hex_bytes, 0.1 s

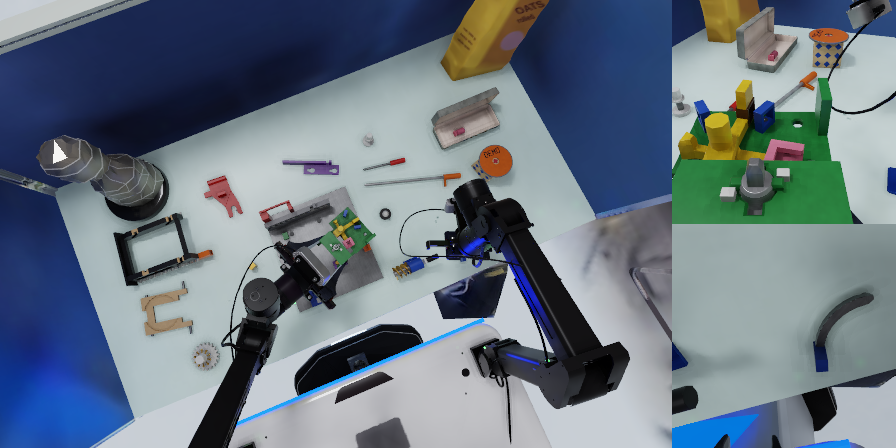R 266 873 69, -2 99 -16, 100 2 -1, 18. L -10 820 67, 72 27 64, 66 0 -75, 68. Camera 968, 0 99 15, 100 0 0

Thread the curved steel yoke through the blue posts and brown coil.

7F88288117D68227CDCBF800800800800800800B22
